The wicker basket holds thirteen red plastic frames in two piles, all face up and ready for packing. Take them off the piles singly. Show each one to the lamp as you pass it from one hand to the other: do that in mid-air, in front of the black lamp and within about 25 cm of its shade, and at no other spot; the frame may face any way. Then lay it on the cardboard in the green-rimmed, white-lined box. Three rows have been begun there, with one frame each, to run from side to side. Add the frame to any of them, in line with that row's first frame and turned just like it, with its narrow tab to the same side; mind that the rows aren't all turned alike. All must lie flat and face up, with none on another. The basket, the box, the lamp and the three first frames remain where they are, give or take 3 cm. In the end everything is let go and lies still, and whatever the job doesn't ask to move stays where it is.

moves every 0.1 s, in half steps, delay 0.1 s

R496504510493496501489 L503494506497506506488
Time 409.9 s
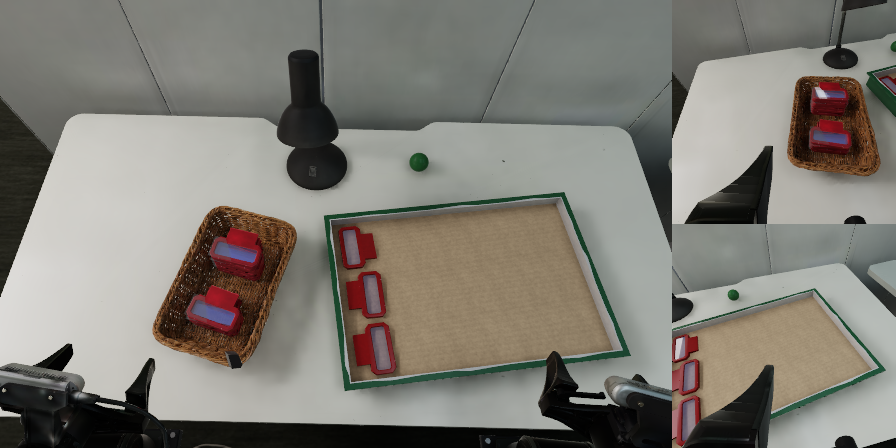C562 R590652281516552584597508476101 L431651283509552585598508484102

R494508520487492501489 L504488510492510511488
R486518540476486501494 L510476527483522523494
R479524552469482503500 L514466540477532531500
R473530561466480503500 L523464562470546538500
R468534564463478503500 L530464578468554541500
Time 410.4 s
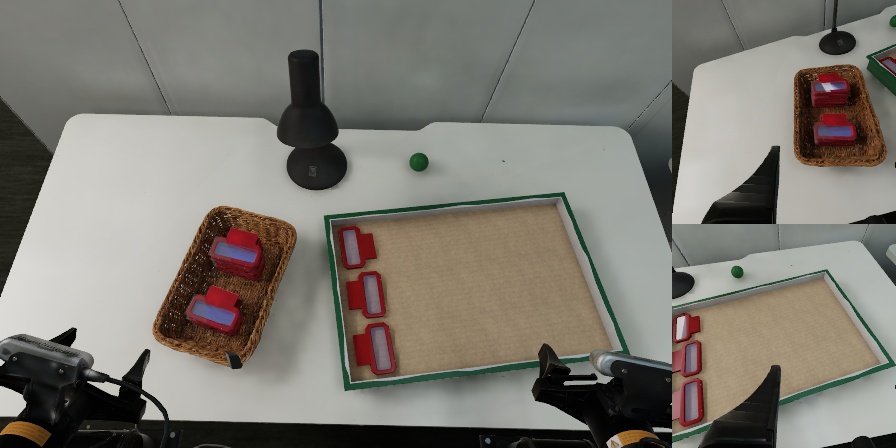C562 R588656286509565575598506483091 L432647288510562578594519472091

R461540562465478501500 L533478595466560540500
R458544559463476500500 L534488605466562537500
R453550555465478499500 L537508613466566534500
R455554551465478496500 L540524619468568530500
R451560544466478494500 L543546622469570526500
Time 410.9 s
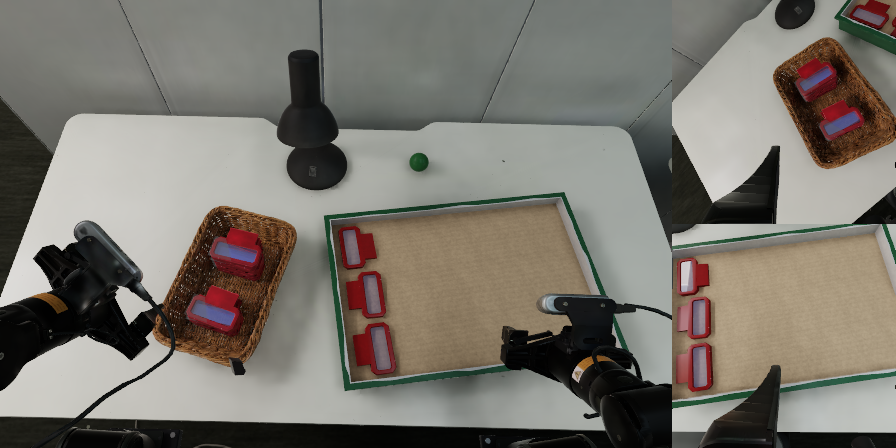C562 R578669297497587550600503500091 L438644311518584551562530428091

R452564540467478493500 L544562623469572523500
R459552530475482494500 L548586619469572517500
R469540523482488496500 L551606616469574514500
R483518517492494497500 L551622602472572509500
R492506514 L551634593473572504500
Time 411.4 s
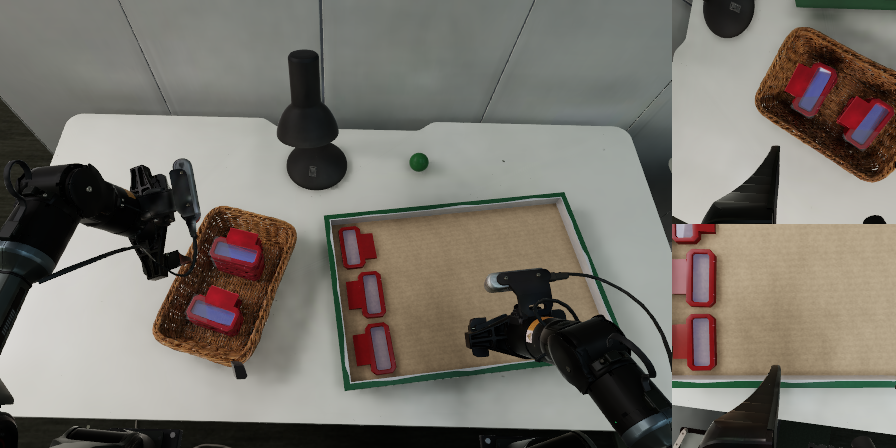C562 R571679300496595532599501511091 L445661335523595523520518404091

R497498511 L547634572475564500500
R499496510 L544626555479556499500
R499494510 L535594532484542496500
R499496510 L527568518487530496500
R500496508 L520534508493516496500
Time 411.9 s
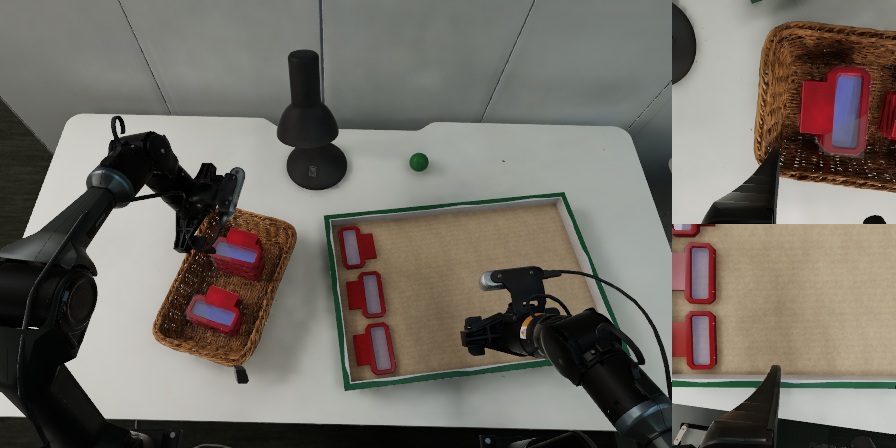C562 R571680301496595530599500511091 L451686349525597499481504402091

R500498506 L514514500496508496500
L513502496496504496500
L511498494
L511498494
L510500493
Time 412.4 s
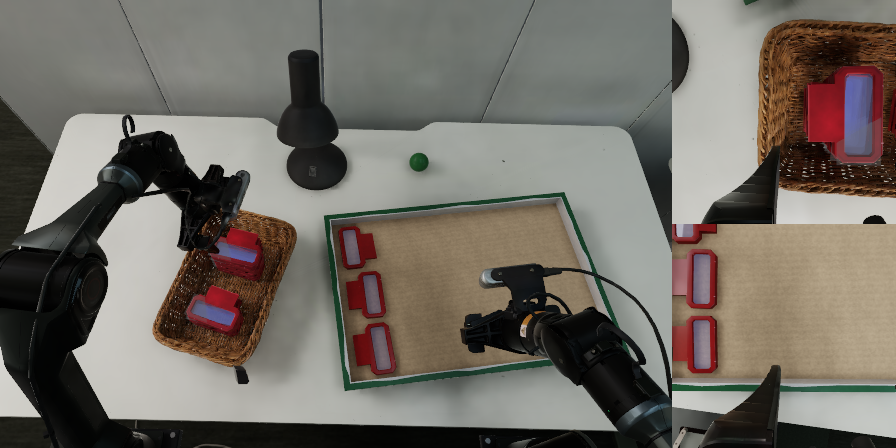C562 R571679302496595532599500511091 L452689350525597497477503403091

L508500494
L507500496
L504500499
hold
hold
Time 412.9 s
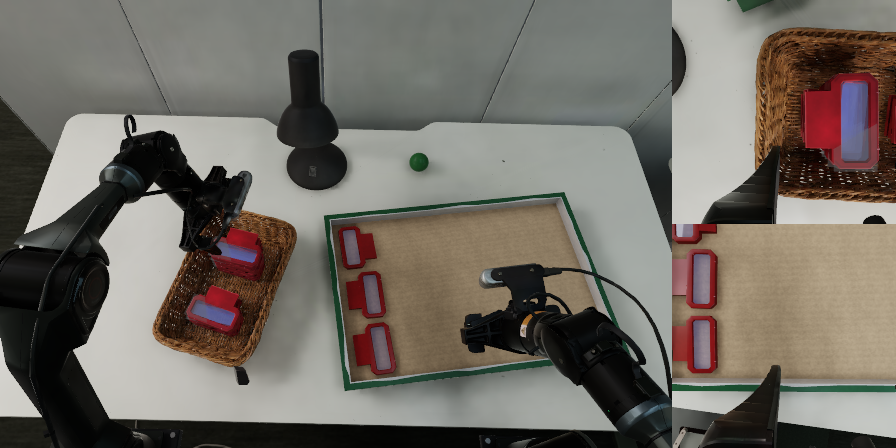C562 R571679302496595532599500511091 L454689350527596495476501403091

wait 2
L491520489496496510500
L483538477490494518500
L482556479492494517500
L483566486494496514500
L487548496500498508500
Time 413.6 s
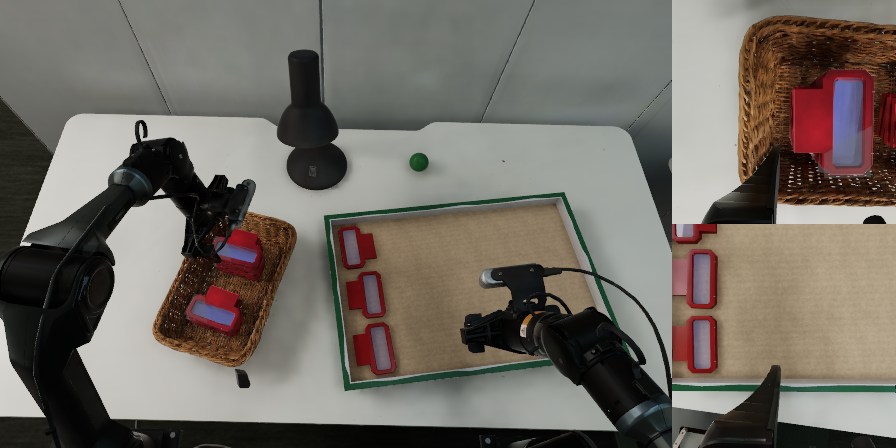C562 R571679302496595532599500511091 L452696346521597490478494403091

L490528501503498506500
L493512501
L494506500
L493506499
L493506499
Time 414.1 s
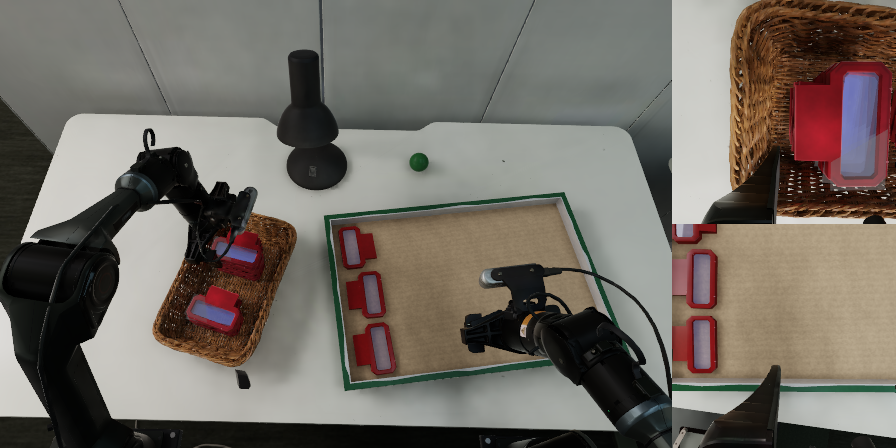C562 R571679302496595532599500511091 L452699346520598491479495402091

L494504500500500503471
L496502501501500501471
L499500501501500501484
L499500501500500500492
L499500501500500500492
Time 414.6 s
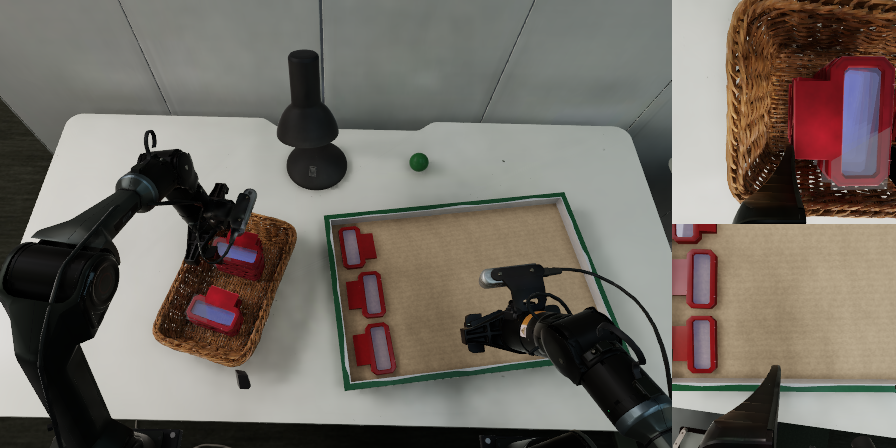C562 R571679302496595532599500511091 L452699346519598491479495402070

L499500501500500500492
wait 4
R487494513501506507500 L499484501503500500490
R475486526501512513500 L500468503504500499490
R446472554503526525500 L503446500510492510490
R422464575503538540500 L508428497514484520490
R396458596502550552500 L521440499523468534490
R380458606497558559500 L531462500528458542490
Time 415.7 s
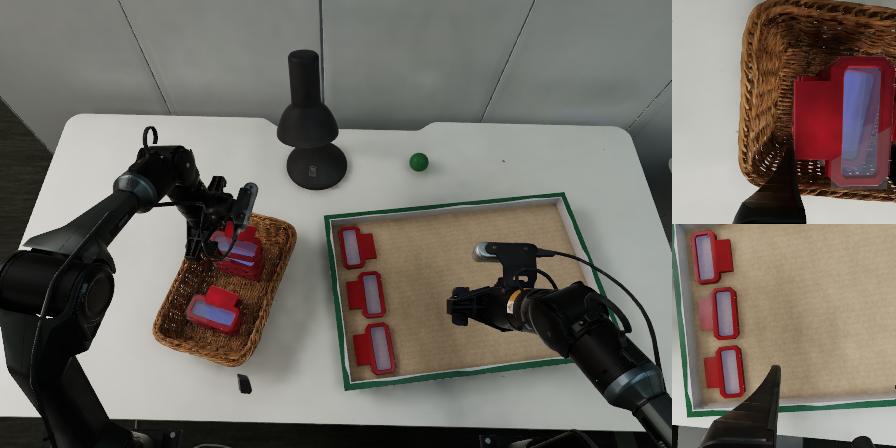C562 R562676311489594534599513497091 L452692347512599498484500401070

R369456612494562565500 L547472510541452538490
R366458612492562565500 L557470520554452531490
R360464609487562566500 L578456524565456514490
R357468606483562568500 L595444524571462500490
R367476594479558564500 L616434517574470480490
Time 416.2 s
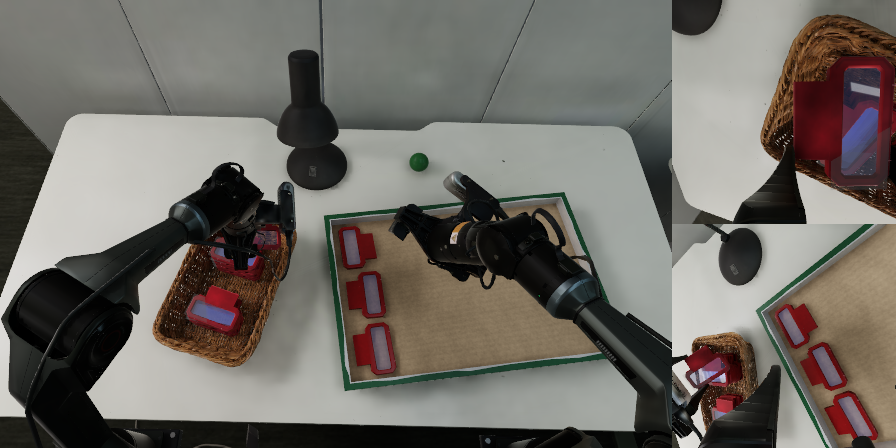C562 R532668337465585540571552453091 L465686349484593532512534407070

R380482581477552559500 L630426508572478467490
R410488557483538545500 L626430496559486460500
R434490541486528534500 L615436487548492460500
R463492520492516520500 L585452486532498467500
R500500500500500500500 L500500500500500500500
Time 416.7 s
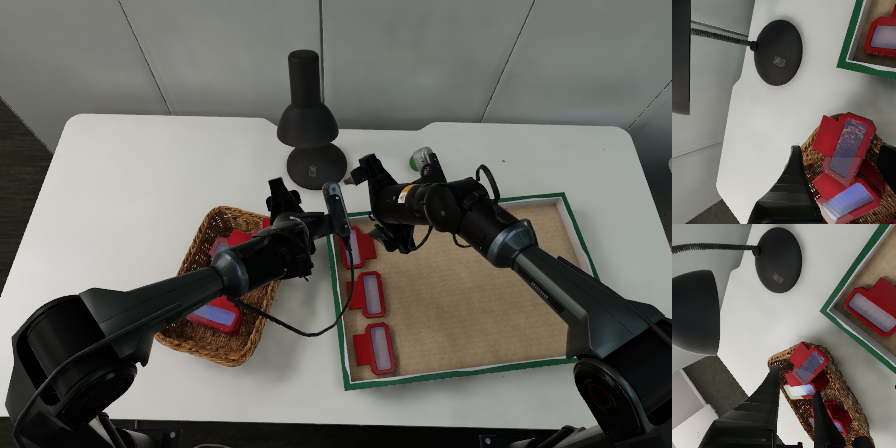C562 R514667349453577542539561431091 L489675348497576565531562428060

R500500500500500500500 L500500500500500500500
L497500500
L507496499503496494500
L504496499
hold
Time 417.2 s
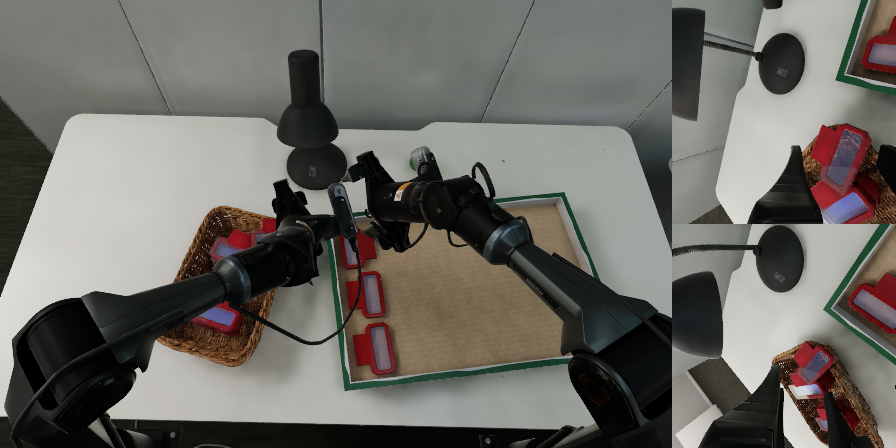C562 R514667350453578542539561431091 L489675348497576564531562428060

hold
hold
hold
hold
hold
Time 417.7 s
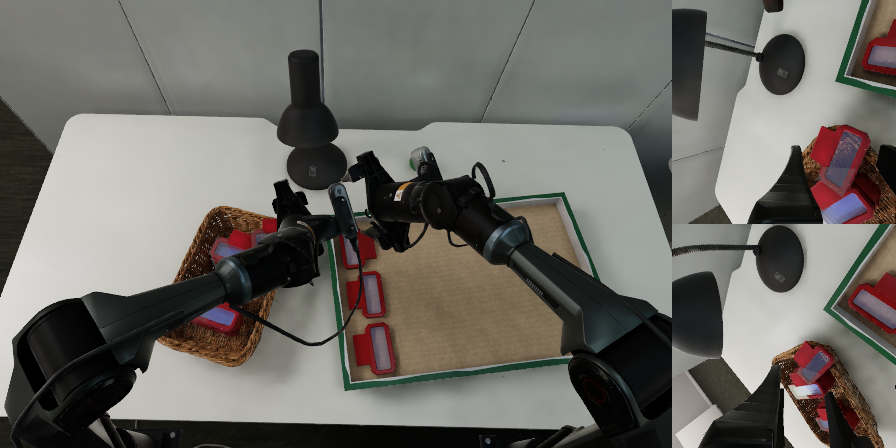C562 R514667350453578542539561431091 L489675348497576565531562428060

hold
L486510503493500504528
L472522503486498509528
L445546504467496513516
L422566502452494514500
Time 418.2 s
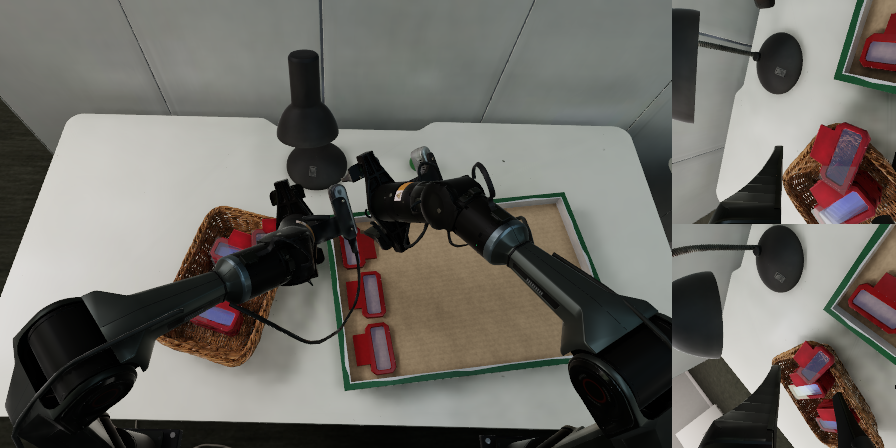C562 R514667350453578542539561431091 L487677348495579561528559425087

L417576496439500510500
L421576489434504502500
L441566486436512487500
L456556485439516476500
L477540492448520462500
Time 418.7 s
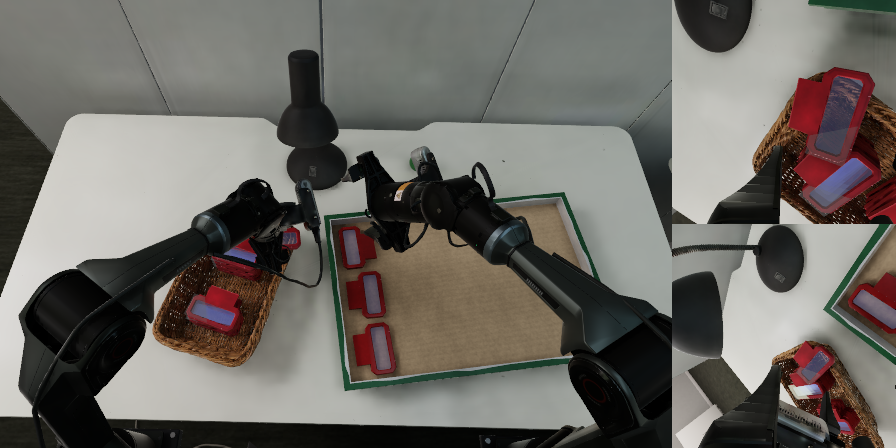C562 R514667350453578542539561431091 L471691348495597523526523406087

L492526500455522452500
L500508514470524445500
L506496525482524439500
L509488528493518448500
L507484527500514458500
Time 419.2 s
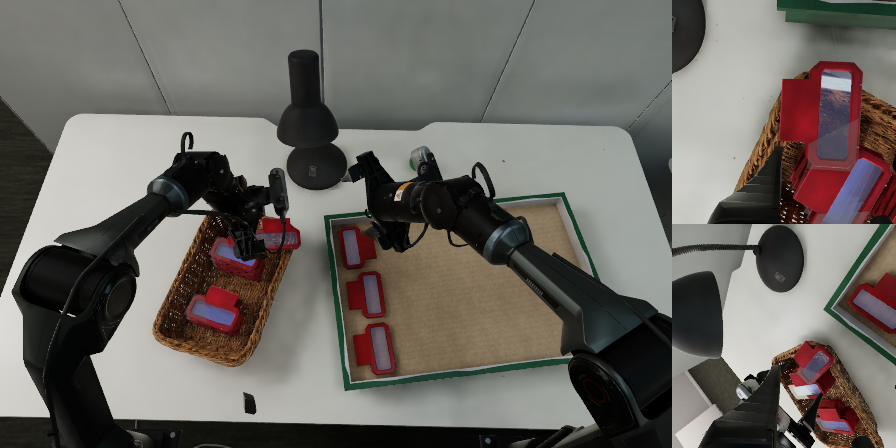C562 R514667350453578542540561431091 L469695350527596501516497401087

L506486517501508473500
L507492507501504484500
L506494503500502492500
L504496501
hold
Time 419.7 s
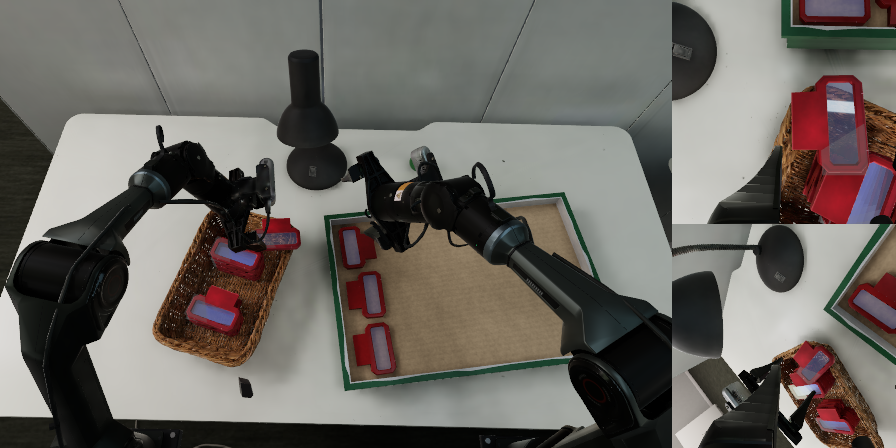C562 R514667350453578542540561431091 L469693353539592501511496401087

hold
hold
hold
hold
hold
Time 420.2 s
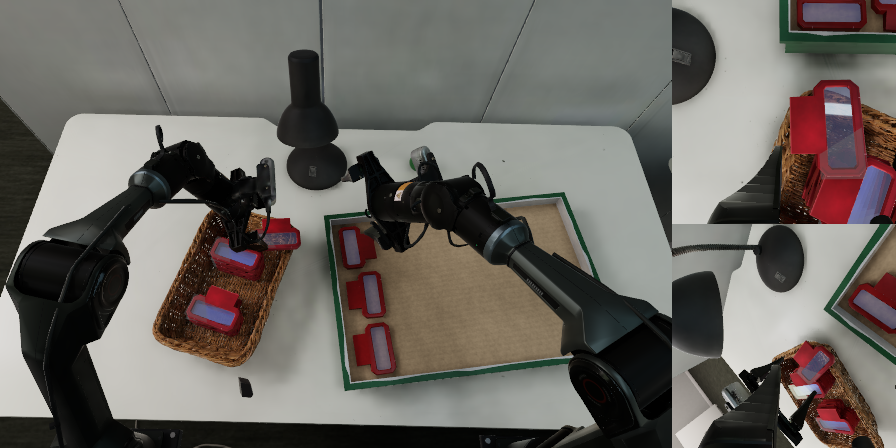C562 R514667350453578542540561431091 L470693353541591500511495401087

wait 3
L504518501499498499500
L510536501496496499500
L514546503
L517548503
L513532504
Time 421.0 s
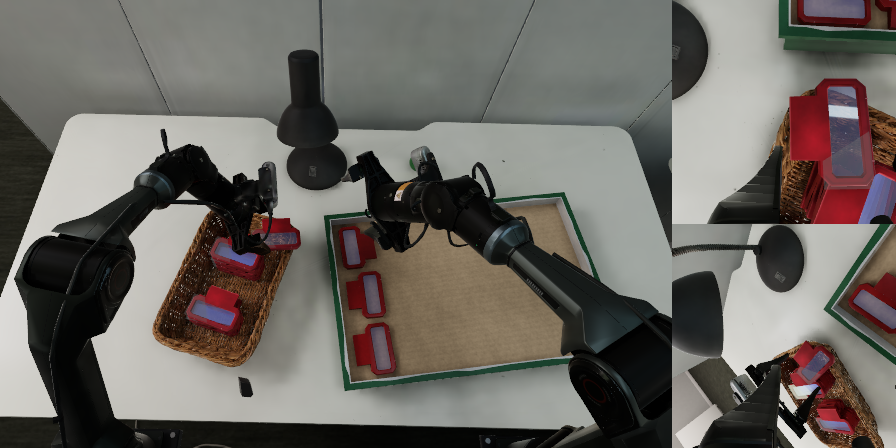C562 R514667350453578542540561431091 L471698353542591498512492401087

L511518500
L507508499
L504506496
L504504496
L504504496
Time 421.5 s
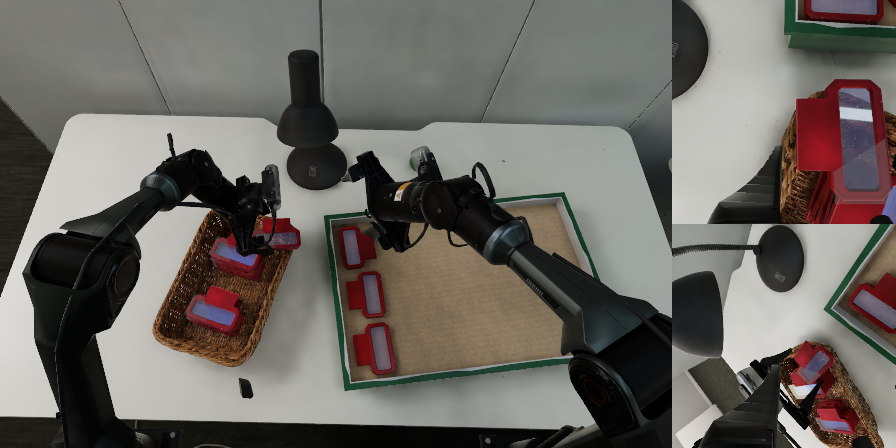C562 R514667350453578542540561431091 L472700353542591498513492401087

L504502499501500501475
L501500501503500500475
L500500500500500500486
L499498499500500500492
L497498500500500500492
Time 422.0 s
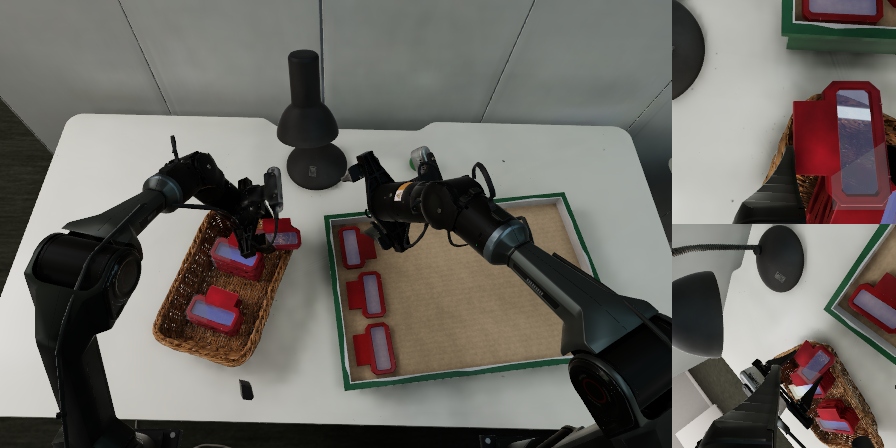C562 R514667350453578542540561431091 L472701353542591499513493401070

L497498500500500500493
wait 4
R507490499500508500500 L499482501
R514482500499516501500 L500466503
R520476500499522501500 L499448496504494516490
R521476499499522501500 L496436490509490531490
R514486497500514500500 L503440494526480548490
R507494496499508499500 L510452499541474558490
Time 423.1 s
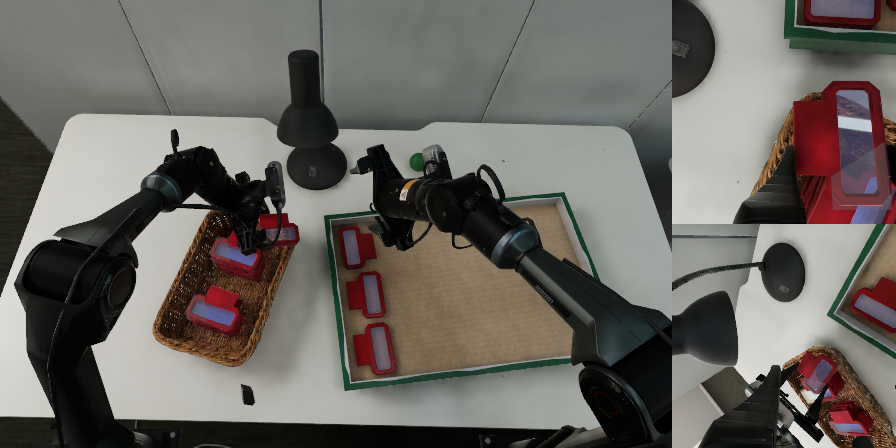C562 R517662350456576547530562428091 L472694352533594503517497401070

R501502496 L537442508562474545490
R500506494 L559426523578478530490
R499506496 L589402518582490506490
R499504496 L615388510579498486490
R499504496 L616396494565508474490
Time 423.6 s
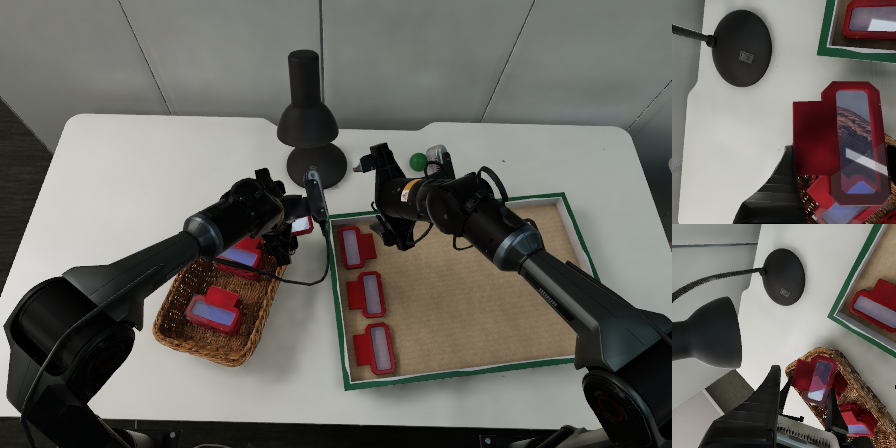C562 R517662350458577548529562427091 L482681352506589545525543413070

R500504497 L607408483549514470490
L581432481532514476490
L559450483523512480490
L537468491513506487490
L521480496507504493490
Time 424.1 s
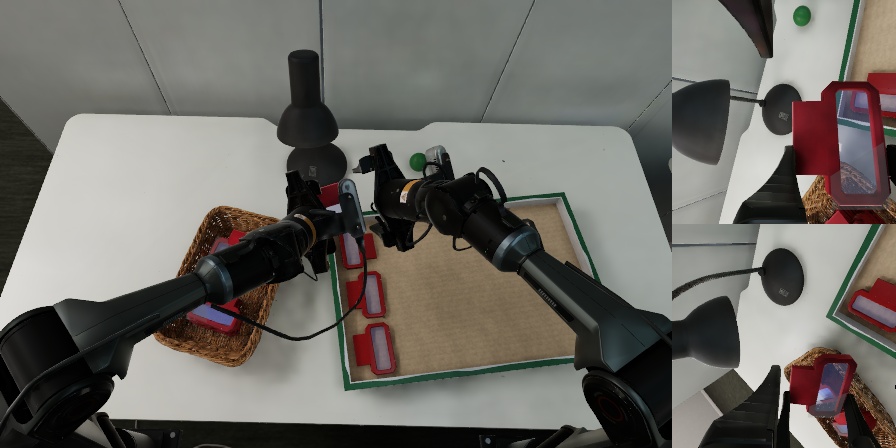C562 R517662350458577548529562427091 L499667348522570567526562426070

L511486500504502496490
L510488501
L510488501
L510488501
L507490501
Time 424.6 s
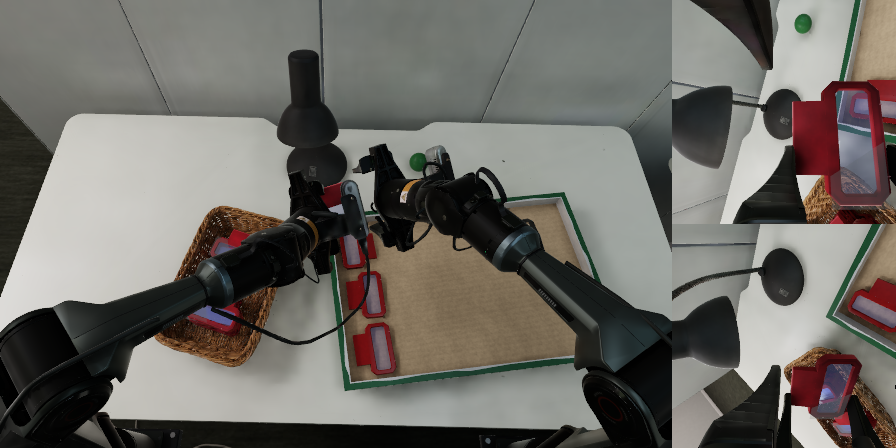C562 R517662350458577548529562427091 L500667348523570568527563427070

L504490501
L504494501
L503496500
hold
hold
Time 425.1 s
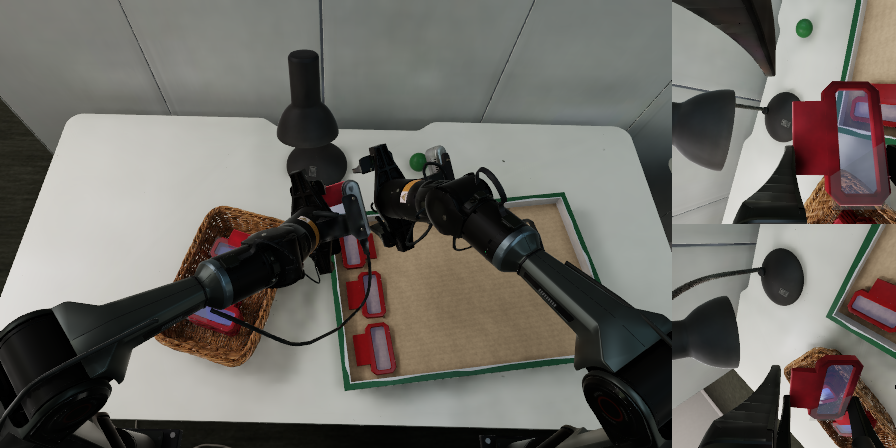C562 R517662350458577548529561427091 L501666348524569568527563427070

hold
R492506503501500501500
R482514507
R466526511501498504500
R455536517
R458532517503500506500
R462524516503500506500
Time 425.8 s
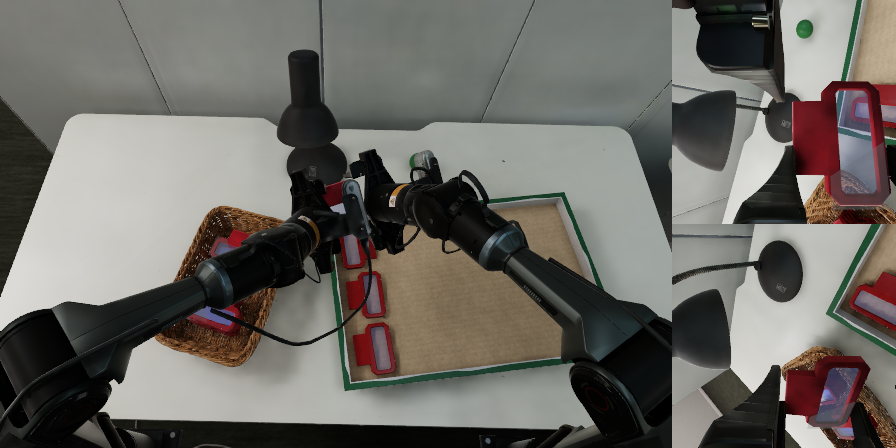C562 R513667350457577547530561427091 L501666348524569568527563427070

R477508514504500504500
R486500511
R492494511
R493492510
R493492510
R494492511
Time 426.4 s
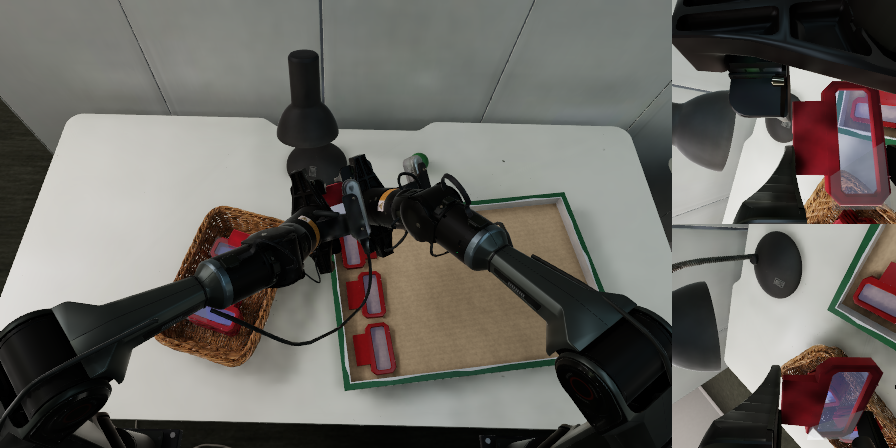C562 R510670350456577547529561427091 L501666348524569568527563427070

R494494508503502503471
R497496506503502503471
R500498503501500501483
R501502499500500500492
R501502499500500500492
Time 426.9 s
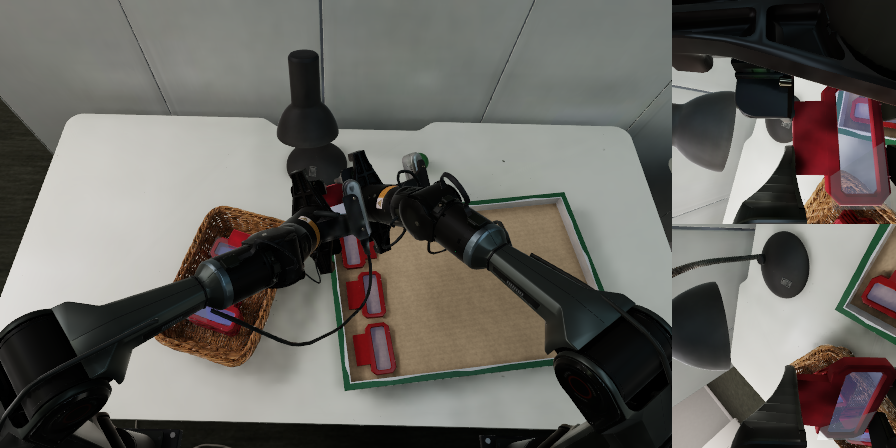C562 R509669352456575548528563427070 L501666348524569568527563427070

R500502500500500500492
L499500501500498500521
L497498500500498500521
L493486487500500500514
L489476475
R508514494497490489490 L470484473489480492500
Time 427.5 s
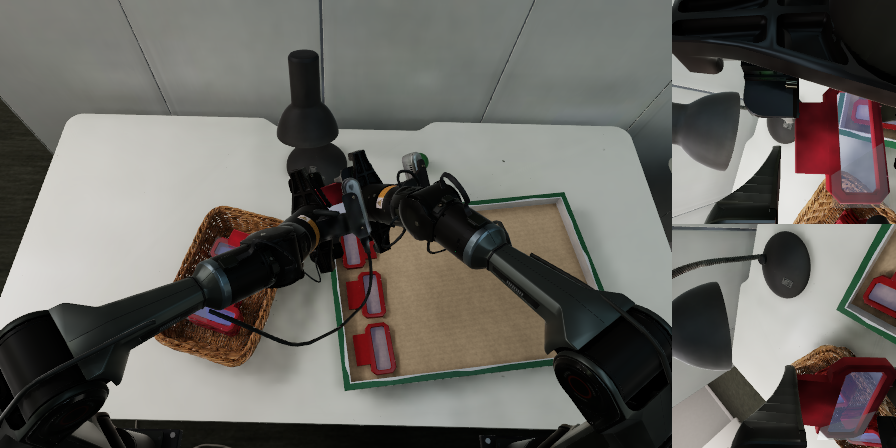C562 R509669352456575549528563428070 L501662348526567570527564428089

R516526493496482479490 L455504475477458483500
R534552486491462458490 L438536492465428470500
R548572480489448443490 L428556507458408460500
R571592472483426432490 L425566516457396455500
R586606464476412428490 L424574517457390455500
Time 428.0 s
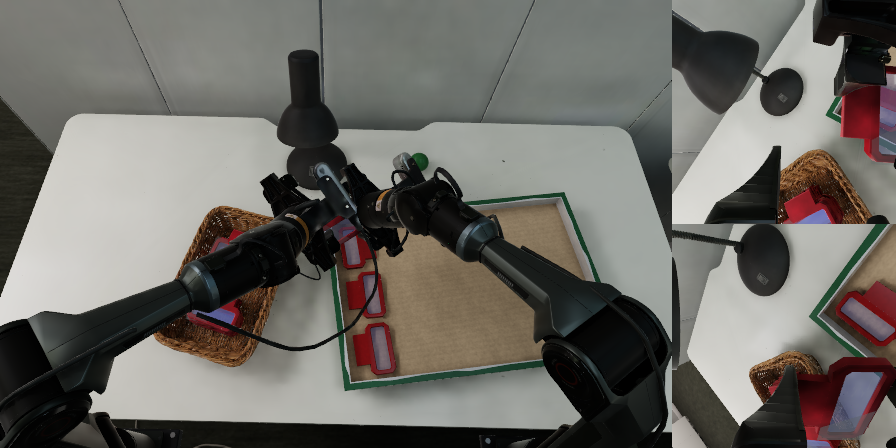C562 R513678349463586536556551435070 L492663346513574566563544437089

R597610453467402431490 L426576509460388458500
R602608446462396436490 L429574503462386459500
R595590445460404452490 L431572496465384462500
R583574448460416463490 L434572490467384465500
R568550457465436476490 L436570485469382469500
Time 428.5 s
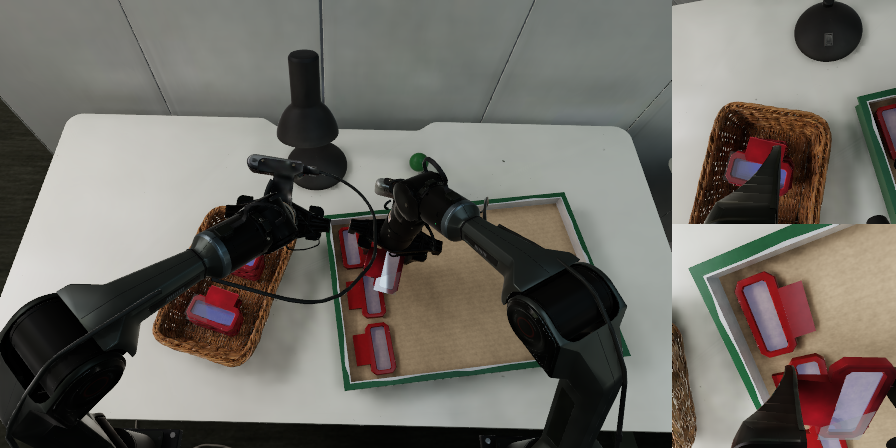C562 R532701338493600495599507489070 L478677348492588546600506506089

R555536465469448483490 L441568480470382470500
R535516479482470490490 L443564475472380475500
R521504490489486494490 L446562469472378477500
R513496499496496496490 L453556468473388484500
R511494500 L462550468475400489500
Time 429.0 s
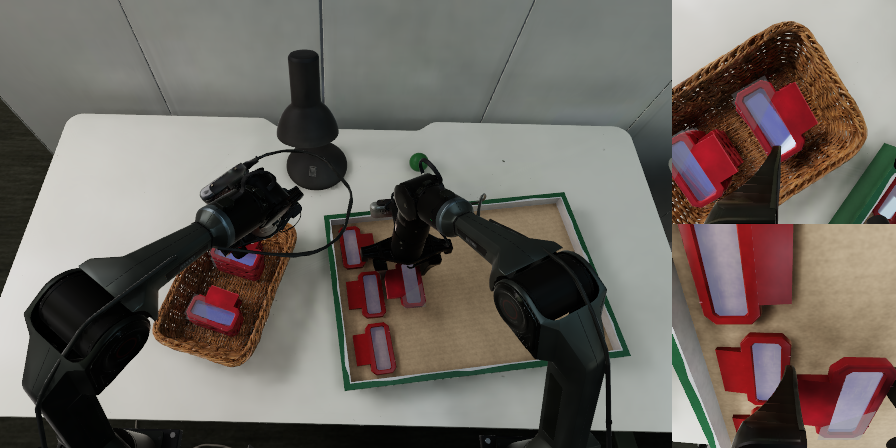C562 R538706334501598483599501511070 L469687345483596521564494577089

R511494500 L472538472480426494500
R511494500 L477530475483444497500
R508496500 L486522480489468500500
R506498500 L490518484490484501500
L493514487492494503500
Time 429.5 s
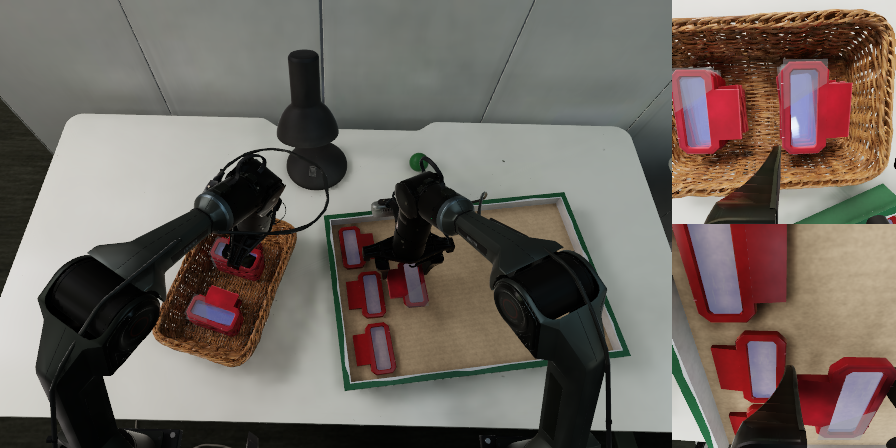C562 R539705334502598482599500511070 L466690343482598509533497594089

L493514487492498503500
L493514487492498503500
L491514486492498503500
L493512487492498503500
L494508492494498503500
L497506494
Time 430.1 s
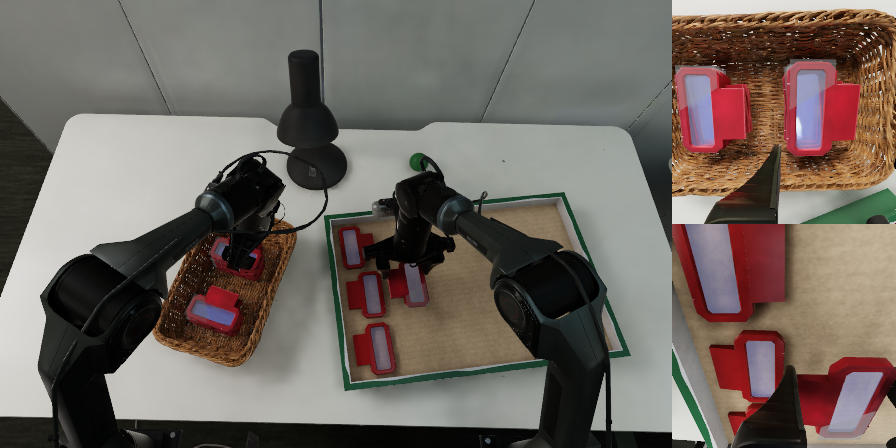C562 R539705334502598481599500511070 L465691342481598506531500595089

hold
hold
hold
R504512501 L503522500500500503500
R508526500497500500490 L504544499499502507500
R510538501 L504558499499502510500
